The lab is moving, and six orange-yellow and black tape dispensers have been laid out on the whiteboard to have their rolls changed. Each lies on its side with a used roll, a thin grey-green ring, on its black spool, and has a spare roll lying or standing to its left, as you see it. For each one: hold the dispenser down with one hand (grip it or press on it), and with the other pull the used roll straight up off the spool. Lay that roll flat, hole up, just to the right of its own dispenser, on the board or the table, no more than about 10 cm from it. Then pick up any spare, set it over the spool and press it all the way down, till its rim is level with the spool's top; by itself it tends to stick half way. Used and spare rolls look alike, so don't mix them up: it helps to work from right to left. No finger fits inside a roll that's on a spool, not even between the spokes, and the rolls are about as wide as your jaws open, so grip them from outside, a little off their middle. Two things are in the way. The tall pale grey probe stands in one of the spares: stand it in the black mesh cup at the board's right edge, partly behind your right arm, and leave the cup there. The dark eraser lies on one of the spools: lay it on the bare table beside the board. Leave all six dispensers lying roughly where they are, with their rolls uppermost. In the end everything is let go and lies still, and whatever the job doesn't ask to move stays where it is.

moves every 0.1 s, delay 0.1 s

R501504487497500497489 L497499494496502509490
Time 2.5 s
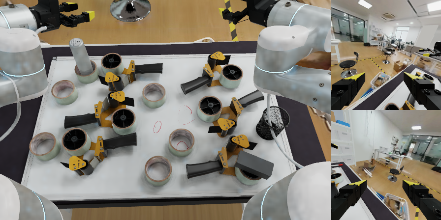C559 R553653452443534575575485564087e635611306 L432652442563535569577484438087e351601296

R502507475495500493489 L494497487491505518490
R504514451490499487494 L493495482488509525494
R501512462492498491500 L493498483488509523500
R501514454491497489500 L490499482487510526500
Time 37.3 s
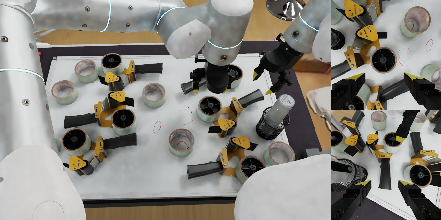C559 R582695389472595487456499590067e623558301 L539696385502600503400502497087e427579357

hold
hold
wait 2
R499507500 L500507502
R499513501 L500514505
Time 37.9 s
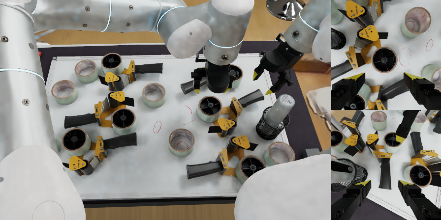C559 R582695389472595487456499590067e623558301 L540696385502600503400502497087e427579357

R497526500499501500500 L498526507500502500500
R497534501 L497533507
R496535499 L496532502
R497530499 L497526497
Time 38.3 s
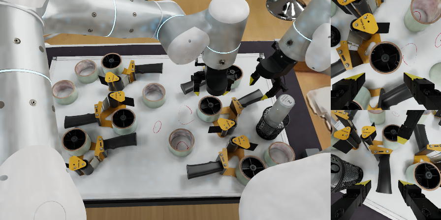C559 R581705390472595488457499590067e625564305 L541705388503600503400503499087e431583358

R499522500 L498518492
R499516499 L498514489
R500509500 L498510489
R500504500 L499508490
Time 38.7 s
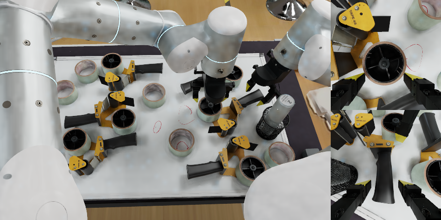C559 R581713389472595487457499590067e626570308 L540711386503600503400503498087e433585359

R500501501499501499460 L499504494500501501462
R500501502499501499460 L498502497500501501462
R500500501500500500467 L499501498500500500467
R500500501500500500478 L499502498500500500467
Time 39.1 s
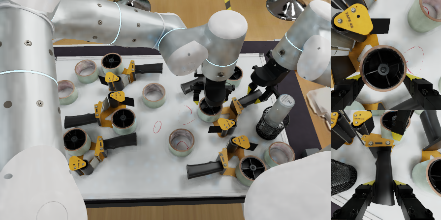C559 R580714389472595487458500591042e625570309 L540712384502600503400502499082e433585359

R500500500500500500478 L499502499500501500467
R500500500500500500478 L499502499
L499502498
L499502498
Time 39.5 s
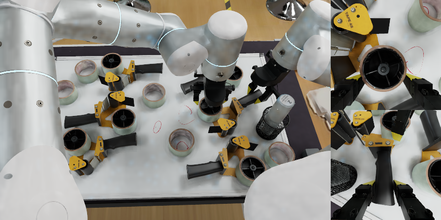C559 R580714389472595487457500591042e625570309 L540712384503600503400503499082e433585359

L499502499
L499502499
L499502498
L499502498
L499501499
L499501499
L499502499
L499502499
L499501499
L499496498
L499491498
L499480498
L500470500
R502500502 L500463501
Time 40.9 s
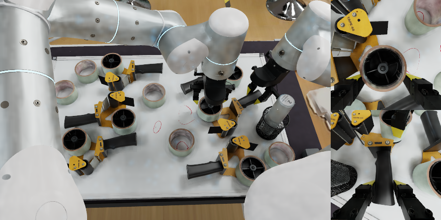C559 R580714389472595486457500590042e625570309 L540708383502600502400502500082e432584358

R502500501 L500460501
L500465500
R500500500 L500500500
R500500500 L500500500500500500490
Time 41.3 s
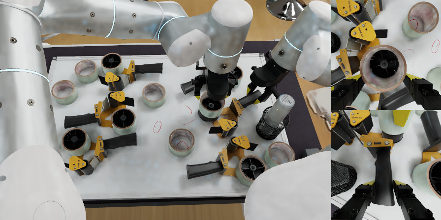C559 R580714389472595487457500590042e625570309 L540703382502600502400502500082e429582358

R497500498 L498494498
R498500498 L499496499
hold
hold
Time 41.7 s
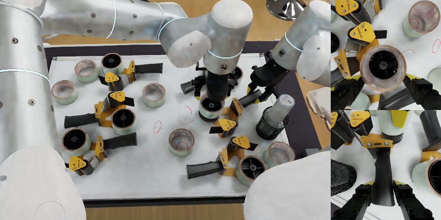C559 R580714389472595487458500591041e625570309 L540703382502600502400502500082e430582358

hold
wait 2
L500498501
L500496501
L500492501
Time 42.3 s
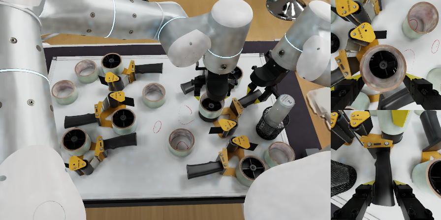C559 R580714389472595487458500591041e625570309 L540703382502600502400502500082e429582358

L500489501
L501482501
L501477501
L503477502
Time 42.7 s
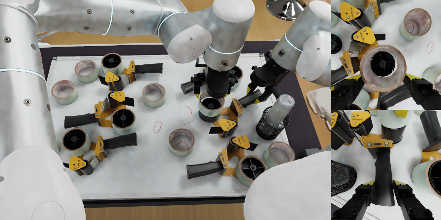C559 R580714389472595487458500591041e625570309 L539698382501600501400501500082e428580357

L503481502
L502490501
L502496501
hold
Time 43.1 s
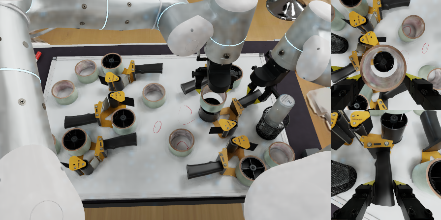C559 R580714389472595487458500591041e625570309 L540692382501600502400501500082e426578356

hold
R500500500500500500525
R500500500500500500525
R500500501500500500519
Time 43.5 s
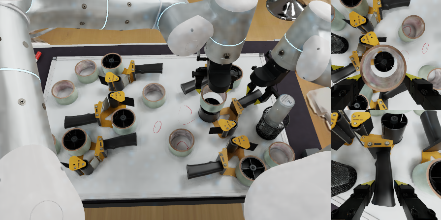C559 R580714389472595487457500590055e625570309 L540692382502600502400502500082e426578356

hold
R501493501
R502487502
R505468505
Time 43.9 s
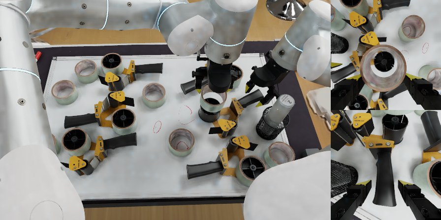C559 R580713389472595486457501590065e625568309 L540692382502600502400502500082e426578356

R506453506
R516447519502500501500 L508498506500506500490
R523448528503500502500 L517495513500511501490
R536453541505501501521 L535491525500520501490
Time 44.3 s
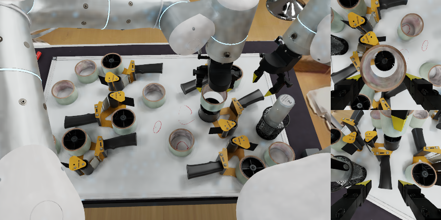C559 R584697391471595485456501590065e623560304 L541691383501600502400501506082e428580357

R545457549506502501521 L550487535500528501490
R548459553505502501511 L562487533499531500490
R549459554505502500500 L569487527498533499490
R548459555506502500500 L574491514498536499490
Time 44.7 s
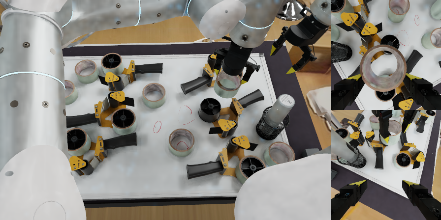C559 R600680407468594490457495590086e622559304 L558688395497600501414497551082e443592361

R547460553505502501500 L578494504497537499490
R548460553505503501500 L578498488496536498490
R548460554506502500500 L577500477495534498490
R538468543505502500500 L567506467495533499490
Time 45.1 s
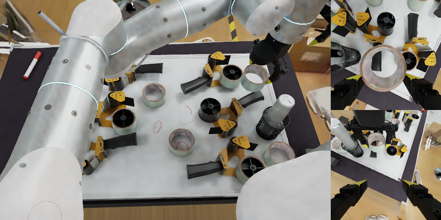C559 R617666425466594495458490590086e620562311 L584688397495600502456496590082e468611359

R529477532504502499500 L563510458495530499490
R516489516 L544510466496521500490
R506496508 L531508474497514500490
R500500502 L513503490499506500490
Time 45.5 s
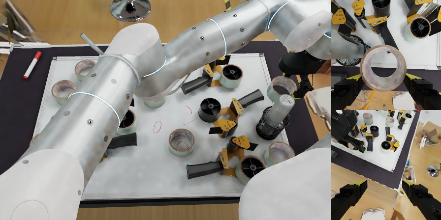C559 R627658435466594499459486590086e618566318 L605691384495600499495501600082e488620351

R498501501 L504501496e505496497
R498500501 Le502495500
R498500501 L498501502
R498500501 L497502502
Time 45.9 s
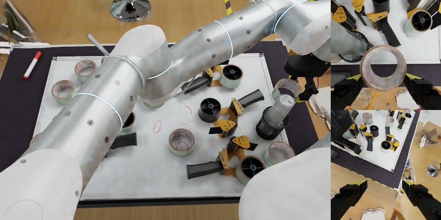C559 R627658435466594499459486590086e618566318 L608691382496600498498501600082e491619350

L499501501
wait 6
L499507500
L498515500
L496532500
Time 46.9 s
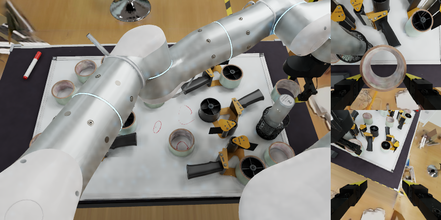C559 R626658436466594499459486590086e618566318 L608692383496600499498501600082e491619350

L497544500
L496544499
L497538497
L500525497
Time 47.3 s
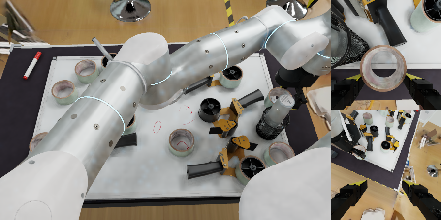C559 R626658436466594499459486590086e618566318 L607708384496600499497501600082e491625349

L500517497e506503496
L501509498e505500497
L499506500
L500503499500501501514
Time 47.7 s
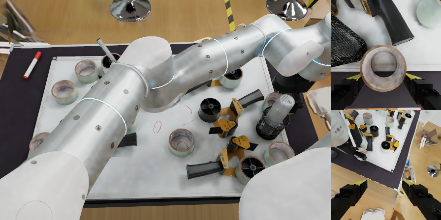C559 R626658436466594499459486590086e618566318 L607713383495600499497501600082e492626348

L501501498499501501507
L504499497499501500505
L507499498
L511492499
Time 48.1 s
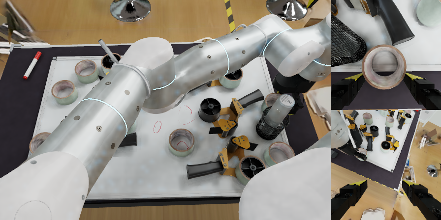C559 R626658436466594499459486590086e618566318 L607714383495600498498502600086e493626347

L514485498
L512469498
L507458498500499500500
L493452507501493497500
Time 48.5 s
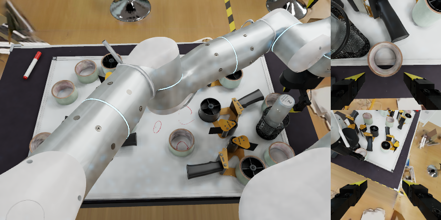C559 R626658436466594499459486590086e618566318 L611706383494600498498502600086e495623346

L479452514501487495500
L456459529501481495500
L447463533501477493500
R491504493500499500500 L440468536502475493500
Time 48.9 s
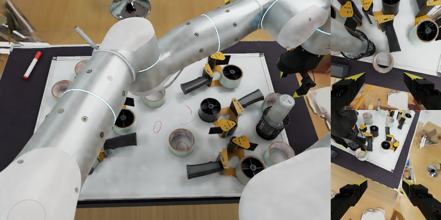C559 R626658436466594499459486590086e618566318 L602688388503600496473505596086e480615354

R481507486501497499500 L437471535501474494500
R463513470501494497500 L434482535500474495500
R449517459501492496500 L431493536499473495500
R437521451501490497500 L427504536497472495500
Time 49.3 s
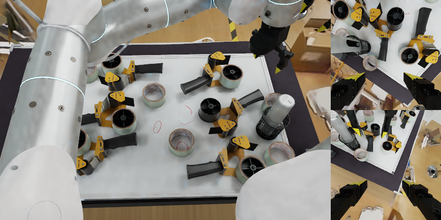C559 R619661430471596501455485588086e619560311 L582676401518598498438513577086e452600361

R433523449500490498500 L424510535495472495500
R434522449500490497500 L422514534493471496500e445471489
R436521450501490497500 L423515533492471495500e449479488
R436520450500490497500 L427516532490472494500
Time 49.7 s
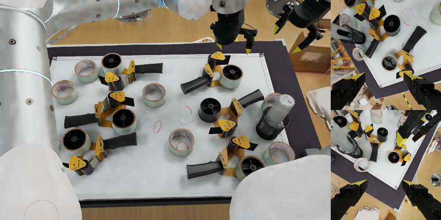C559 R596669414477597501444486581086e619551301 L557674415532595500414529542086e430585358

R437520449500490496500 L425521531489472495500
R438520451501490496500 L429520531489472494500
R438520450500490497500 L431520529488473494500
R439520450499490496500 L446518521490480496500
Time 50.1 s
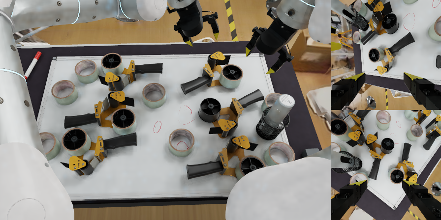C559 R573676396483599501433488573086e616545297 L532678429543590501410543499086e415581354

R439520451500490496500 L461515514493487497500
R438521451500489496500 L482508506497494498500
R439522450499489496500 L492505501
R439521451499489495500
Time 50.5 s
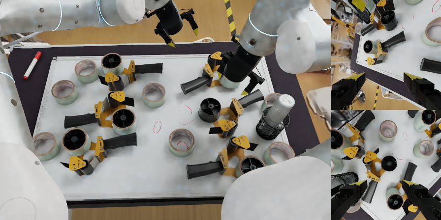C559 R551684380490599501424491565086e608540302 L519682434547588501414546480086e409581352

R439521451499489495500e460488536
R440521451499489496500
R442520452498489496500
R455515462498491497500
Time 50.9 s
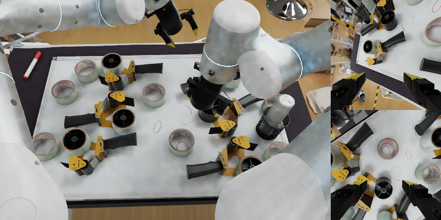C559 R528692362497600501417497555086e594537314 L519682434547588501414546480086e409581351

R467511473499493498500
R484505487500496499500e499507510
R494502494e509507503
R497499502
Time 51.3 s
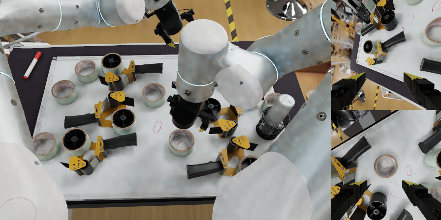C559 R517696353500600499412500548086e586537322 L519682434547588501414546481086e409581351

R501499503
hold
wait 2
R501506501
R501512502
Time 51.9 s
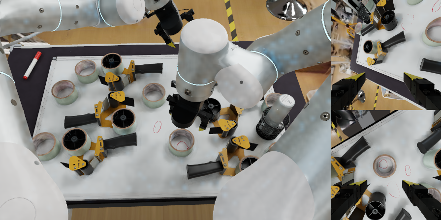C559 R517696354499600500412499548086e587538323 L519682434547588501414546481086e409581351

R502524502
R503533503e500527527
R504534501e501529527
R502530501
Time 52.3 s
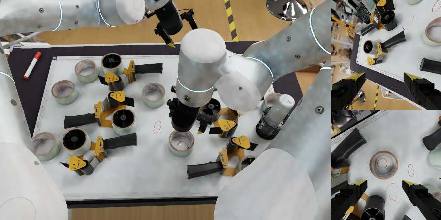C559 R517705355499600500412499548086e585544330 L519682434547588501414546481086e409581351

R501524497
R499519493
R497514490
R496511488e498510508
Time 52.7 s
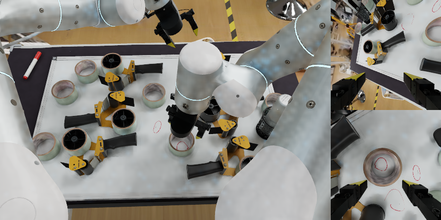C559 R517713354499600500413499549086e583551337 L519682434547588501414546481086e409581351

R497508489e502509505
R496505493
R499503497500500499462
R500502498500500499462
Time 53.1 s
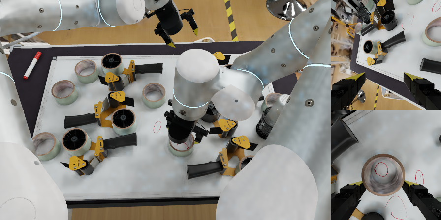C559 R515715351499600500413499548085e583553339 L519682434547588501414546481086e409581351

R500501499500500499465e504503500
R500501499500500499465e506504500
R500493499500500500465
R500485499
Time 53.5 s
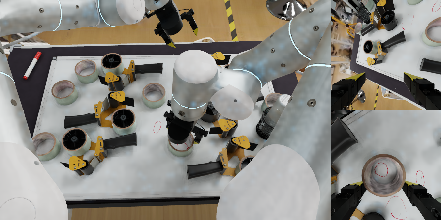C559 R515715351500600501413500548083e584553338 L519682434547588501414546481086e409581351

R500464499
R499447499
R498449500
R497459500
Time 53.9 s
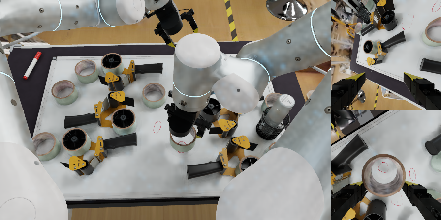C559 R516704351501600499413501548083e590546329 L519682434547588501414546481086e409581351

R498478498
R498491499
R499499498
hold
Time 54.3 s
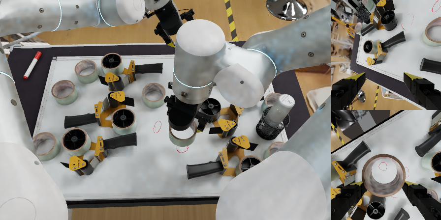C559 R515693351500600501413500549083e594540320 L519682434547588501414546481086e409581351

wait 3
R506496507500496500490
R512493514500492500490
R524488533501487499490
R534487546501482499490
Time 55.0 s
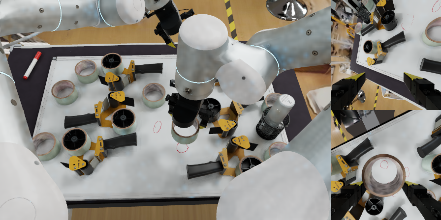C559 R518691354501600500407501538083e597541317 L519682434547588501414546481086e409581351

R539492556502482500490
R542500558503481499490
R539511550502484498490
R533518543501487499490
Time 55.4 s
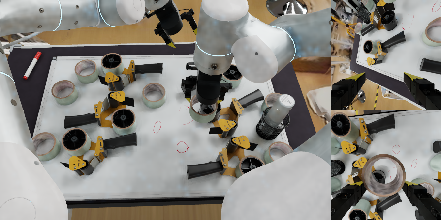C559 R532690373501600502400501507083e606546314 L519682434547588501414546481086e409581351

R520518525500492499490
R511515513
R504509504
R502504501
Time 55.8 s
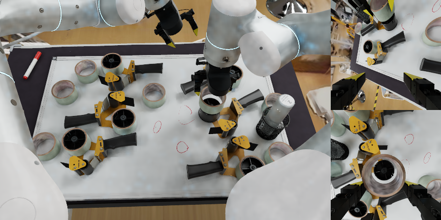C559 R539695382502600503400502497083e608551317 L519682434547588501414546481086e409581351

hold
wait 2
R500506501
R500512502
R500513501
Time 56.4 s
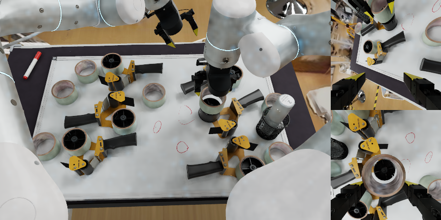C559 R539696383502600503400502497083e608552318 L519682434547588501414546481086e409581351

R501510500
R501508500
R501507500
R500507500
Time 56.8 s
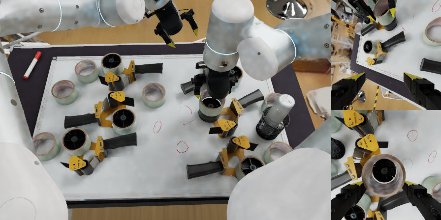C559 R540700383502600503400502497083e608554320 L519682434547588501414546481086e409581351

R500507500
R500507500
R501507500
R501511500
